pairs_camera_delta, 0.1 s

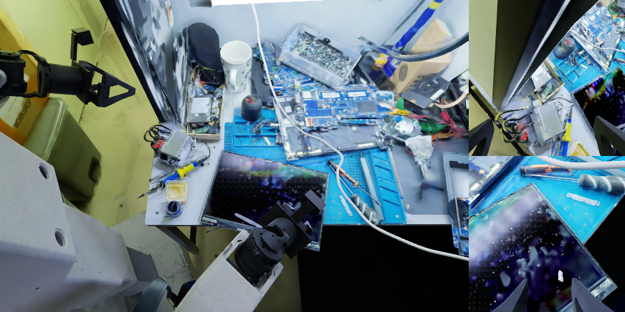R 148 146 673, 52 -11 85, 65 69 -30, 38. L -256 -159 652, 72 -7 69, 65 43 -63, 89. Camera 760, -3 -43 -90

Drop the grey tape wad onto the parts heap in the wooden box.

R: position x=+18 y=+11 z=+28 rotation rx=-4.1 ry=-2.6 rz=-0.1 grip=-1
